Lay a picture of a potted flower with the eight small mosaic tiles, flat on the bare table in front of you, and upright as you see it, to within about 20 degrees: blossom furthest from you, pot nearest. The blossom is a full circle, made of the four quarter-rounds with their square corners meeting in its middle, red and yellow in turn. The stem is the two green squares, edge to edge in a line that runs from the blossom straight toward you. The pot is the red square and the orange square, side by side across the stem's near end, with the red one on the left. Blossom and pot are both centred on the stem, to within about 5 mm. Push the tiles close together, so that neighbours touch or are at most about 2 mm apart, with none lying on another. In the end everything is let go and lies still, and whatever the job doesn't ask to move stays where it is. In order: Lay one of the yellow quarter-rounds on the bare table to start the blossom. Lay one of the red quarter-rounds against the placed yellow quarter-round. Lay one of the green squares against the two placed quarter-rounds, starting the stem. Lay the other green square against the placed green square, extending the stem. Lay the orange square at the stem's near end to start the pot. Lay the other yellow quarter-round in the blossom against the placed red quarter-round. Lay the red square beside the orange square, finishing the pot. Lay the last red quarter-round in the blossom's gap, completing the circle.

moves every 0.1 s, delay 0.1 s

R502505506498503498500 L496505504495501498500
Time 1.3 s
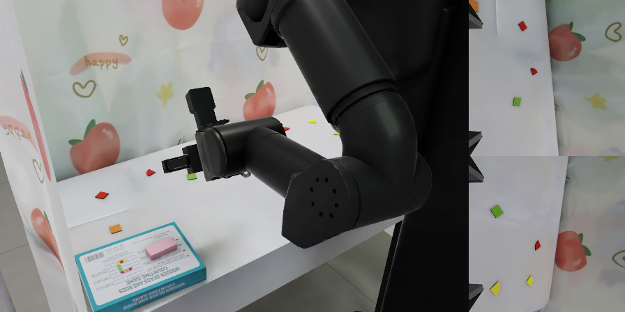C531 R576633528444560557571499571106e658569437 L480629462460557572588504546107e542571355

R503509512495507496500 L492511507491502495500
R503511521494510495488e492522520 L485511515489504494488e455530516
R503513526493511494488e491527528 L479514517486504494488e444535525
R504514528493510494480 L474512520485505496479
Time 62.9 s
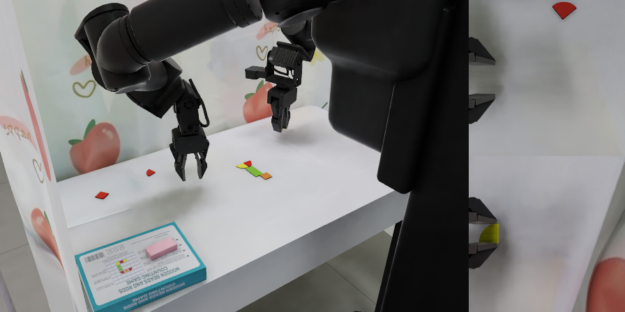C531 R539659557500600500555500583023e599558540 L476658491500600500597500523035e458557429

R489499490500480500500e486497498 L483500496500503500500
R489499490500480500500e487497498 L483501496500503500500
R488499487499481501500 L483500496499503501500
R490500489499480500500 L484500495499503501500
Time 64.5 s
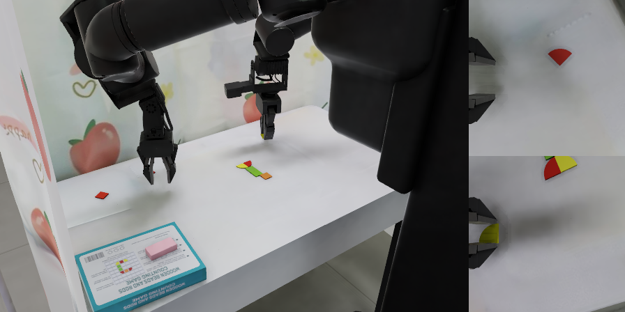C531 R528659547500600500475500597023e586550540 L458658487500600500599500511035e455552428

R496501495500492499500 L493500497
R497500496500495500500e500503499 L495501498499501501500
R499500498e503504500 L498501499
R501501496
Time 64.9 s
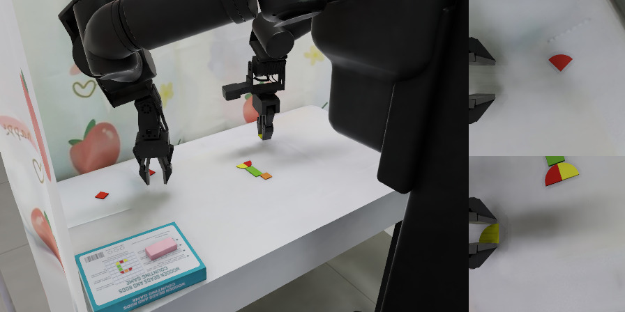C531 R527659546500600500467500595023e585549540 L456658486500600500599500510035e455551428

R501502497
R501501498
R501501498
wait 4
R497501496500491500500 L493500498501502499500
R493501492500483500500 L487501497501503499500
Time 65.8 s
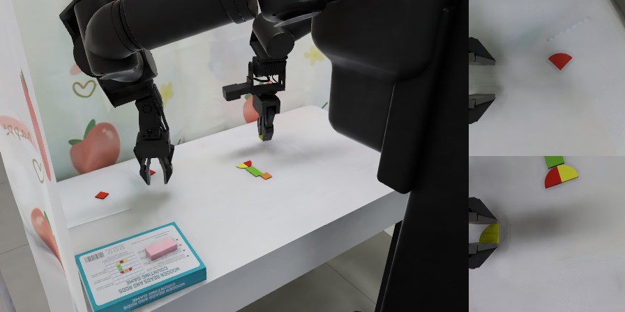C531 R527660545500600499464501593023e585549540 L455659486500600500600500508035e455551429

R491500491501480500500 L483501497500503500500
R491500493501479500500 L484500497
R491501493501479500500 L484500498500503500500
R491501493501480500500 L484501497501503500500
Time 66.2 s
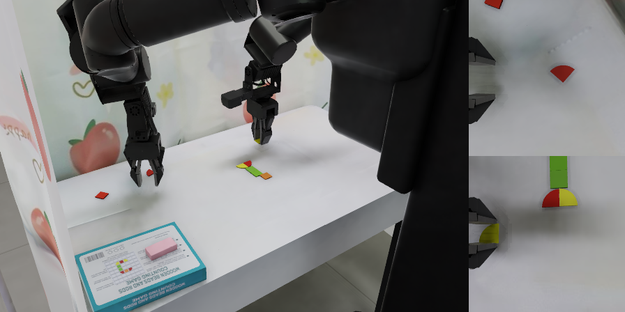C531 R523661541500600499438501578023e582547539 L449659485501600500600499504035e454549429

R492501493501480500500e497500498 L484500497501503501500
R492500494501479500500e499501499 L484500496500503500500
R494502491499480500500 L484501497
R495503493500480500500 L483501497500502500500
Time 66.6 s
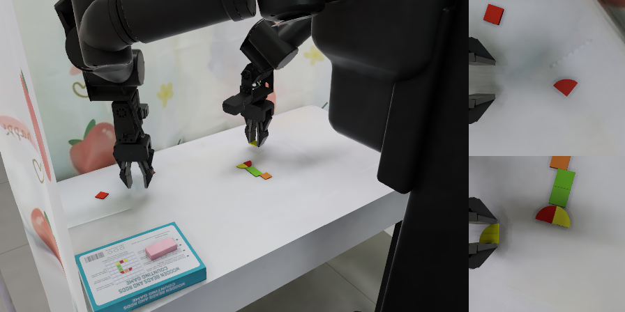C531 R520661537500600499417501556023e580546538 L442659483500600500600500500035e454548428

R494501497501480500500 L485501497500503500500
R493500497501480500500 L485501497500503501500
R494500498501480500500e499502499 L485501498500503500500
R495501499501480500500e501504499 L486501498501503500500
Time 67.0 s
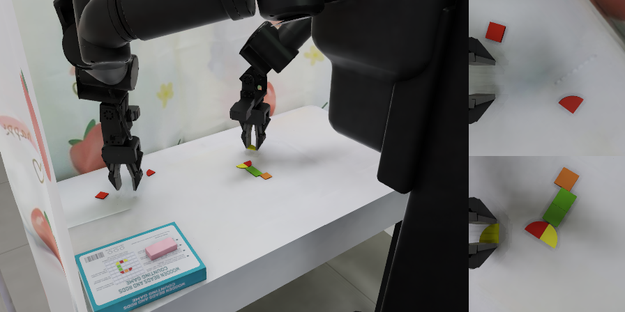C531 R517661535500600500404500529023e578546537 L436660482501600500600499495035e453547429

R497503497500482500500 L486501498501503500500e500502497
R497502497500481500500 L488501496500503500500
R496501498500480500500 L490502497500502500500
R496500501501480500500e499505498 L490502497500503500500
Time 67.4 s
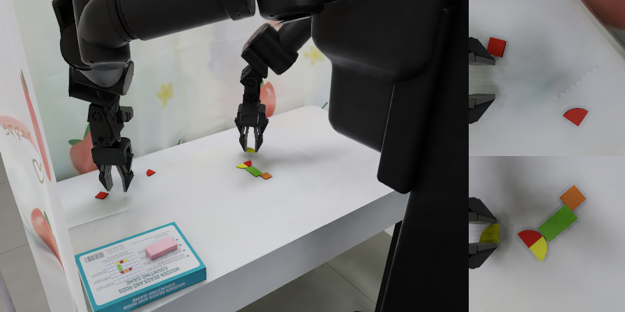C531 R516663532500600499400500501023e577547537 L431660481500600500600500491035e453547428

R496500500501480500500e500507497 L491501497500503500500
R497502497500482500500 L493501499500503500500
R497501498500481500500 L493501499500503500500
R496501498500480500500 L494501499500503499500
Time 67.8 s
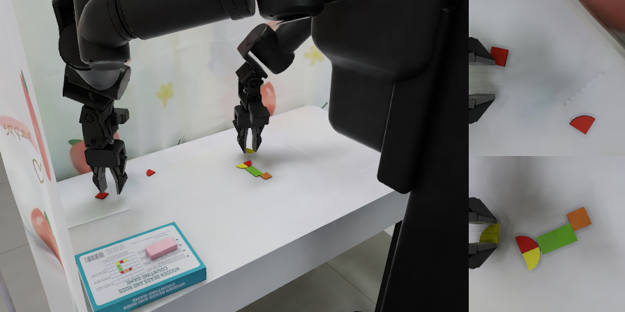C531 R515663531500600499404500471023e576548535 L428661480500600500599500486035e453547429

R496500501501480500500e495506494 L494501499500503499500
R496500501501480500500e496508494 L494501499500503500500
R496502497500485500500 L495501499500503500500
R495501496500488501500 L495500499500503500500
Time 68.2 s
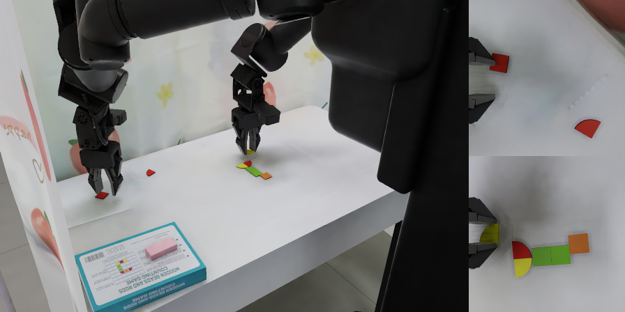C531 R514663531501600500416500446023e573549533 L425661479500600500598500482035e454547429

R496501497500493501500 L495500500500503500500
R497501500 L495501500501504500500
R496501499e503510497 L496501499501504500500
R497502497e504512497 L495501497500503500500
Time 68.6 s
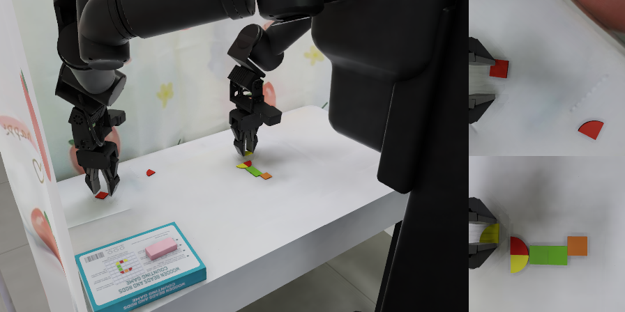C531 R512663530500600501420501441023e571550531 L423662479500600501597500477035e454547429

R497503495 L495501498500503500500
R498502497 L495501499500503500500
R497501497 L496501499500503499500
R497502497 L495501499500503499500
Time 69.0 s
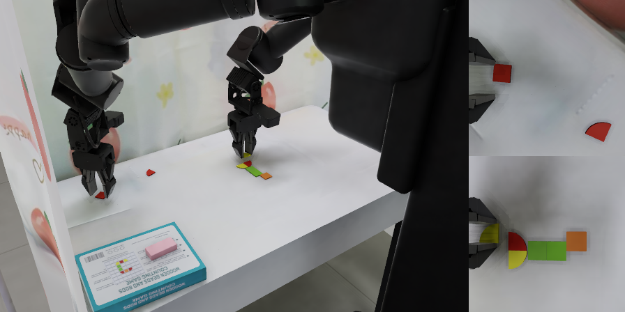C531 R511664528500600500419500442023e572553530 L421662479500600500596500473035e454548429

R497502498e501510495 L495501499500503500500
R498502498e503510496 L496502499500503500500
R498502497 L497502499500503500500
R499501498 L498502498500503500500
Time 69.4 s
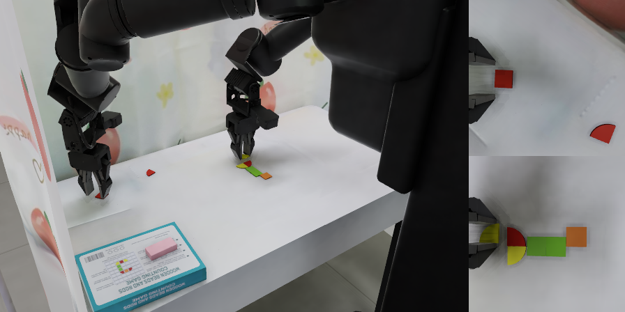C531 R510665528500600500419500442023e572555529 L419662478500600501595501469035e454548429

R498501499 L499502498
R498502498 L498502498499502499500
R499502499 L499502498
Re502506498 L501502500
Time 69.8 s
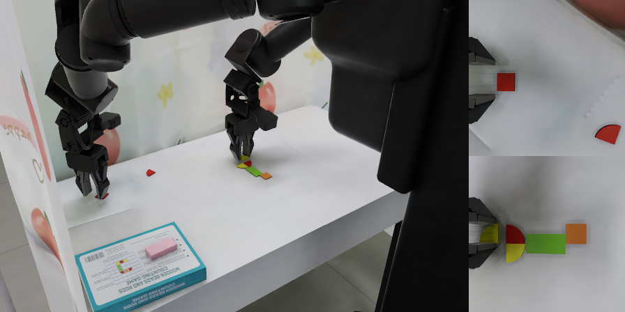C531 R510666527500600500419500442023e572556528 L418663478500600500594500467035e454548430

Re502505498 L502501499
L502501499
hold
hold
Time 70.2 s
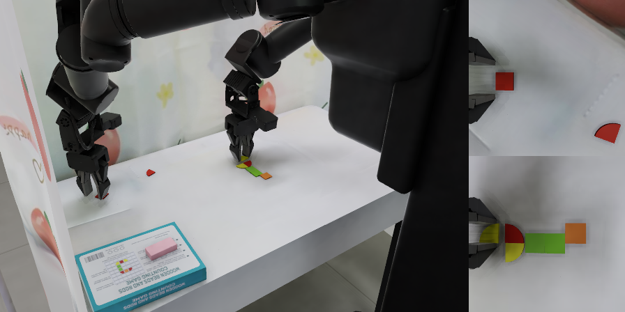C531 R510666527500600500419500441023e572557528 L418663478500600500594500466035e454549430

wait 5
R501501499 L501503501
R501502498 L501505501
R501503497 L503507502
R501503497 L503505503
R502502496 L502505503
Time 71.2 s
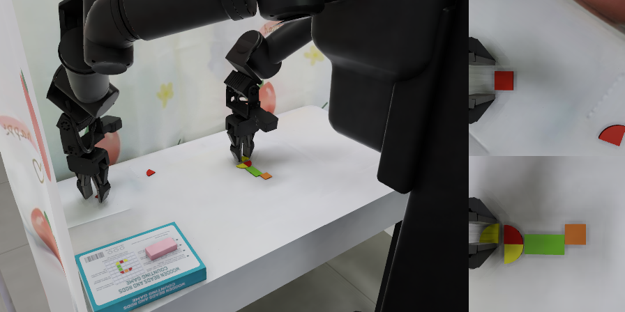C531 R510666527500600500419500442023e573558528 L419665478500600499594499466035e455550431

R502502496 L501505503
R503502497e504507498 L502504502
R502501498e504507498 L502501502
R501501496 L501500503
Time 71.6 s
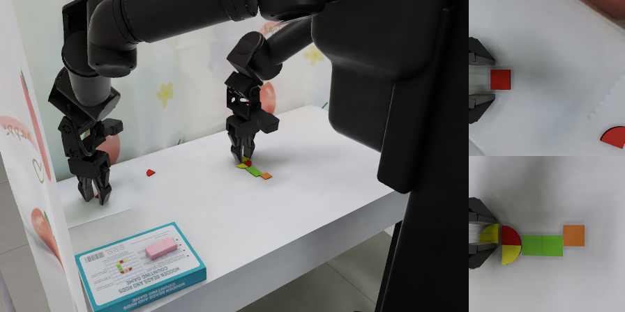C531 R511667526500600500419500441023e574559528 L419667478500600499594499466035e456551431

R500500498 L501500503
L501499503
L501499503
L500499502
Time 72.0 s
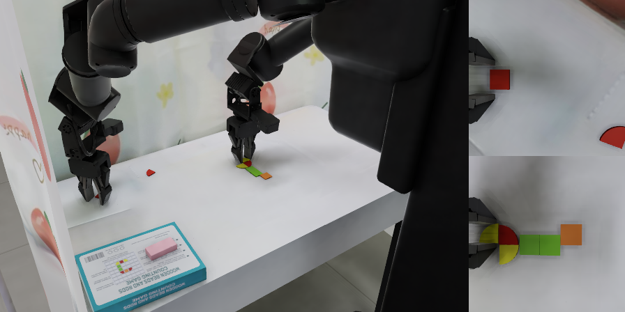C531 R511667526500600500419500441023e574559528 L419667478500600500594499466035e456551431

hold
hold
hold
R501501499
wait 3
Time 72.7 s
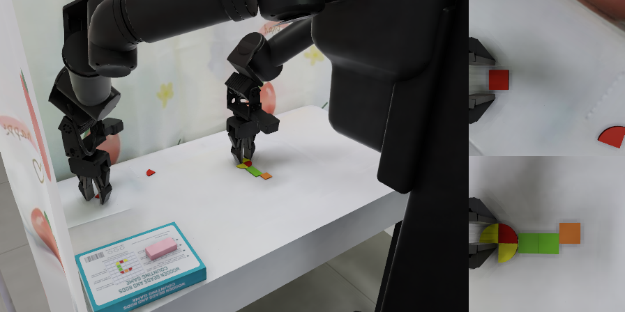C531 R511667525500600500419500441023e574559528 L419667478500600500594500466035e456551431

hold
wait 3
R500500500500500499514 L500500500501500501484
R500500500500500500514 L501500500501500500484
R499500499500500500510 L500500499500500500488
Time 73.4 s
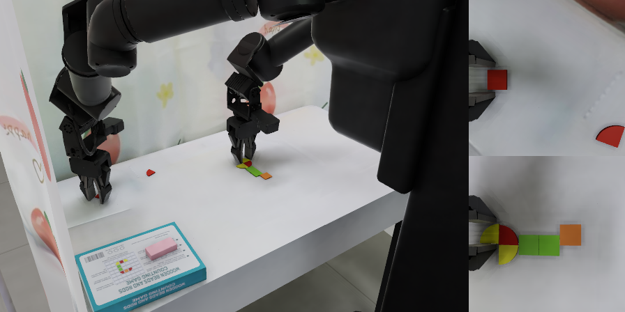C531 R511667526500600500419500441034e574559527 L419666478500600501594500466023e456551431

hold
hold
hold
L500501499500500500506
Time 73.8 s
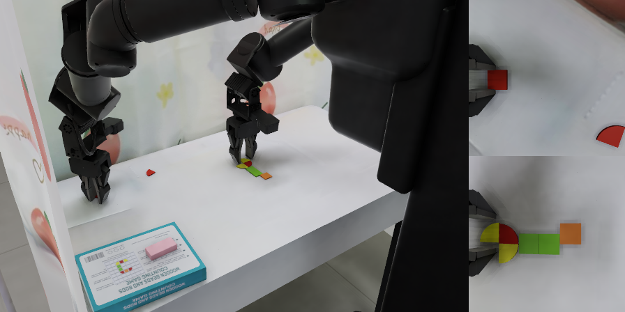C531 R511667526500600500419500441036e574559527 L419666479500600501594500466023e456551431

R499497501 L500497499
R498495503 L500493499
R497490504 L499490500
R497487504 L498490500
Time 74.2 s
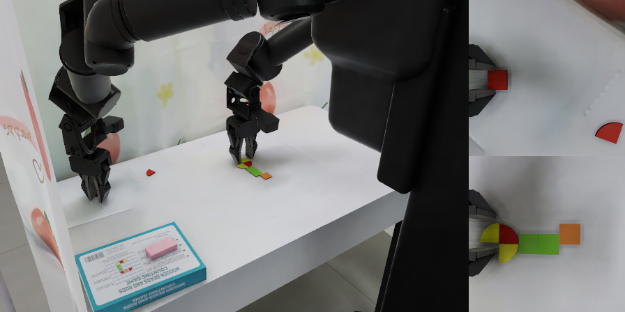C531 R511666526501600500419501441036e574559528 L419664478500600501594500466023e455550430

R498491503 L499494500
R498496502 L499498499
R499498502
R499498501
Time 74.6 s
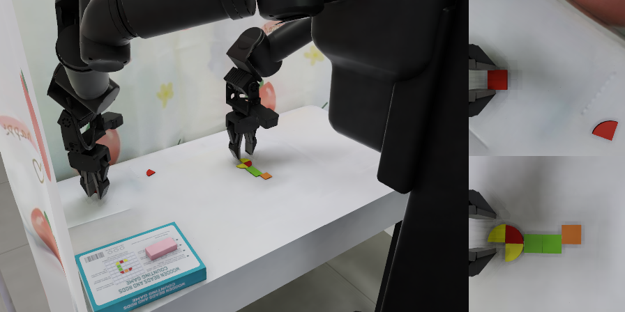C531 R511664526501600500419500441036e575558529 L419663479500600501594500466023e454548429

R499498501
R498498502
R499499502
hold
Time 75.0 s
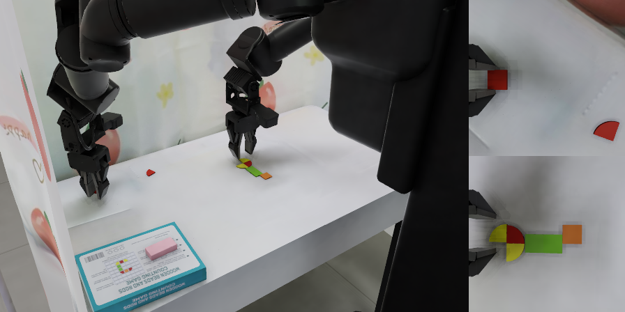C531 R510663527500600500419500441036e576558530 L419663478500600501594500466023e454548429

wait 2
R504498501500506500500 L507497502500502500500
R509496502500512500500 L515494503500504500500
R516496503499516500508 L524493505500505500500
R519496502499518500508 L528493505500505500500
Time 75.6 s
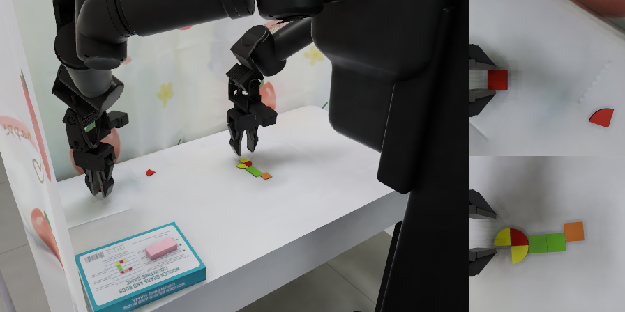C531 R513661528500600501411500454038e581558533 L424661479500600500593500462023e453546428

R521495503499519500513 L532494507500506500500
R522495502499519500509 L532495506500506500500
R523495503499520500513e535509507 L533496506500506500500
R523494502499520500509e534510504 L533496506500506500500
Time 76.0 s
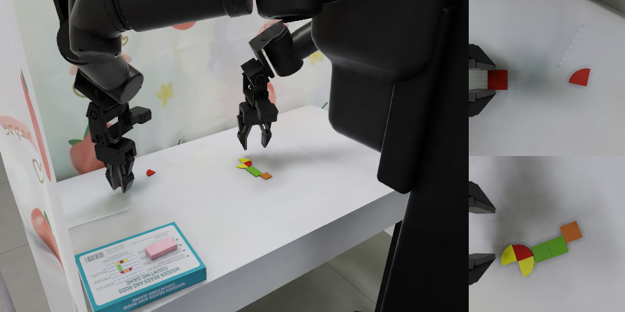C531 R521658531500600501402500482053e594559538 L437659482499600500589501455023e452544427

R523495502499520500513 L533497507500506499500
R522494502499519500509 L533497508500506499500
R523494503498519500513 L534497509500506500500e503507502
R523494503499519500509 L534498509500507500500e503508503
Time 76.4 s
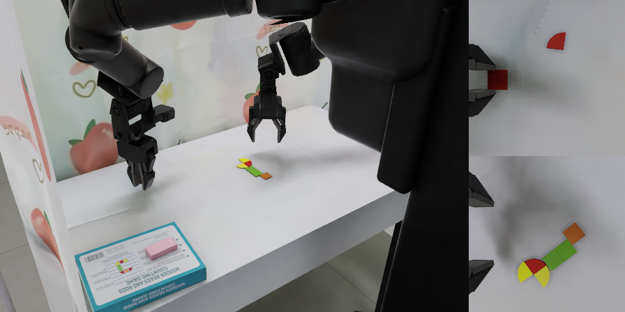C531 R529655533499600500401499511067e606562539 L450658484499600500585501447023e452544428

R523495503499519499513 L537501507500506499500
R522495501499519499509 L535501506500506499500
R522494503499520500513 L536500508500506499500
R523494502499519500509 L535500507500506499500
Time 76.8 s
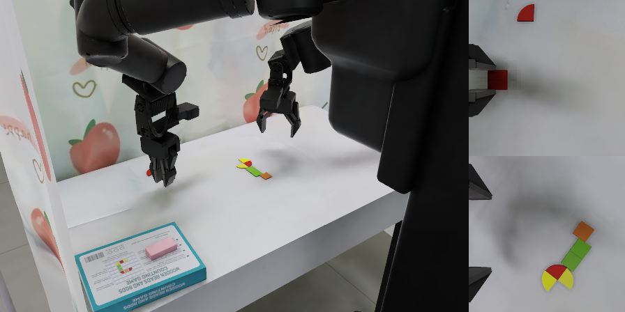C531 R538652536500600500408500539082e615563539 L463658486499600500580501441023e454546430

R523494504499519500513 L536501508500507499500
R521494503499520500509 L535502507500506500500
R521494504500520500513 L536502507500506500500
R521494502500519500509 L536502506500507499500
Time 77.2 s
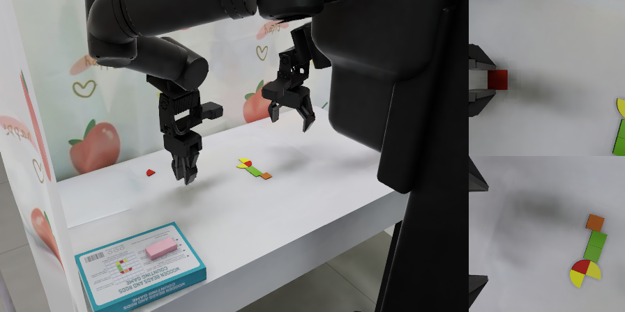C531 R546649538500600500423500564097e622564538 L477659489499600500575501434024e456549435

R520495502499519500509 L535502507500507499500e511514510
R518496502499520500505 L535503507500506500500e512516510
R516497502499520500500 L538504506500505499500
R514497501499519500500 L538504506500506499500
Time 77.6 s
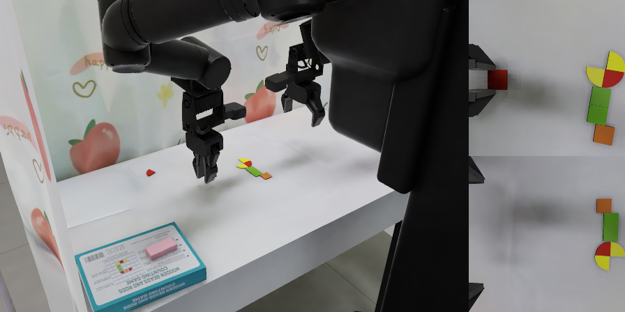C531 R554647540500600500445500584105e627566535 L490660492499600500569501428024e461553440

R512497501500519500500 L536504506500506499500
R511498500500520500500e504516486 L536505506500506499500
R508499498499520500500e501517485 L531505505500506499500
R508500497498519500500 L527505505500506499500
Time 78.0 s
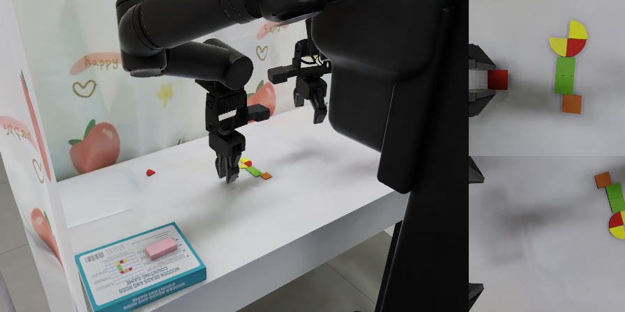C531 R558645542500600500472500596105e628572530 L503661494500600501563501422024e466557446

R507499499499516500500 L521505503499505500500
R511504495498515499500e501531465 L518504502499504500500
R512505495498509499500e504517478 L514503501
R510504496498503500500 L513504501
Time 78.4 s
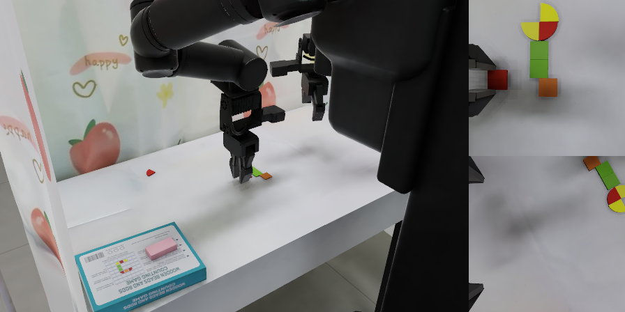C531 R561644542500600500490500599105e629580522 L510663496500600500558500419024e470559450

R509499500 L513504502
R508498501 L512503502
R506500500 L508502501
R504500499 L507502501
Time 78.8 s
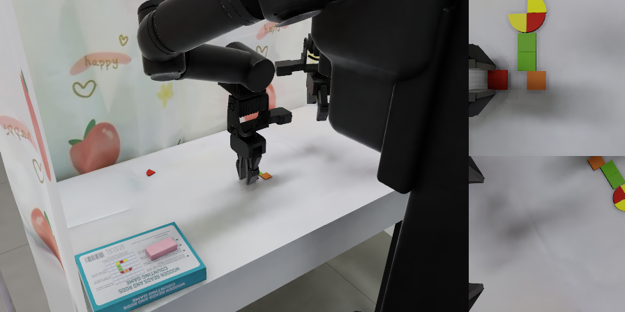C531 R563643543499600500490500600105e631580520 L514664496500600500558500419024e473561451

R504500499 L507502502
R505500500 L508502502
R504501500 L506501501
R504500500 L506502501
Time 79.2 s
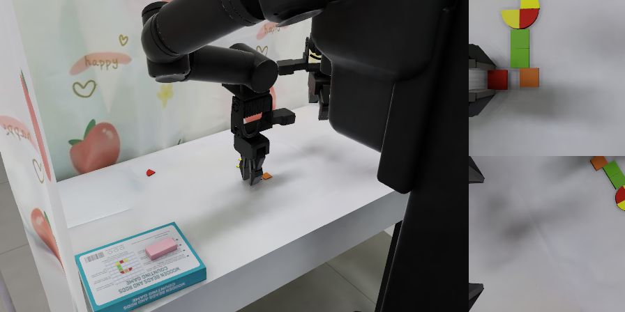C531 R564643543499600500490500600105e632580520 L516665497500600500558500419024e475562452

R505500500 L506503501
R504500499 L505502501e504498505
R502501499 L503501501e502497505
R501501499 L499500502
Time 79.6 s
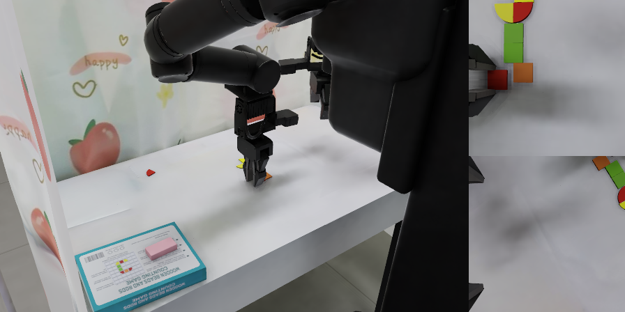C531 R565642543499600500490500600105e633579520 L517666497500600500558500419024e476562453

R502501499
R502501499
R501501499
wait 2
L501502501
L502504503
L502504502
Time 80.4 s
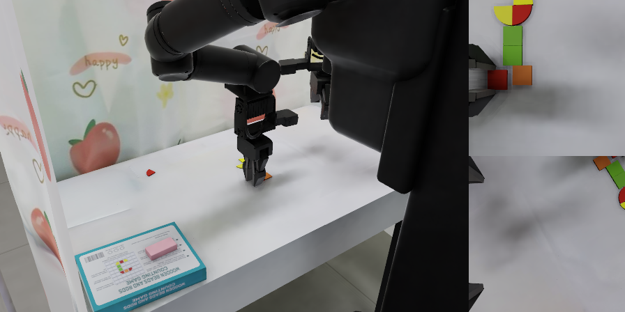C531 R566643543499600500490500600105e633579520 L517666498500600501558501419024e476562453

L502502501
L501501501
hold
hold
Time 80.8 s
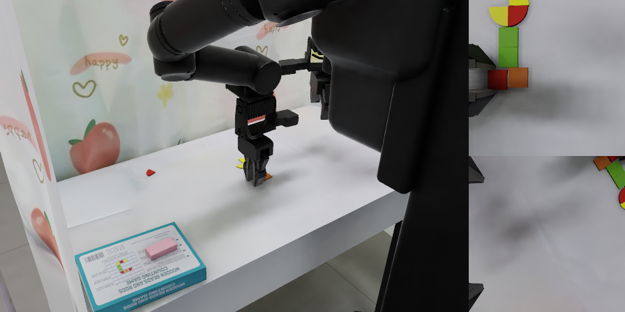C531 R566643543499600500490500599105e633579520 L518667498500600500558500419024e477562454

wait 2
L500500501
L499500502
L499500502
hold
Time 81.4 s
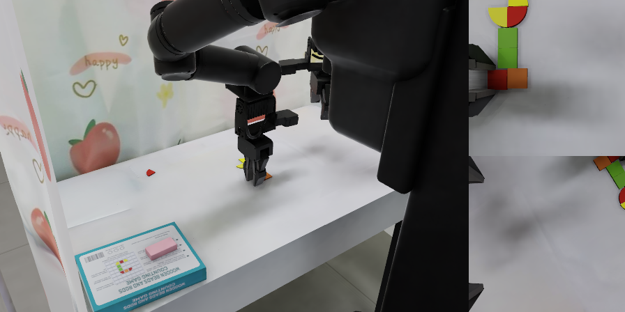C531 R566643543499600500490500599105e633579520 L517667499500600500558500419024e477562454

hold
hold
L500500500500501500514
L500500500500501500513
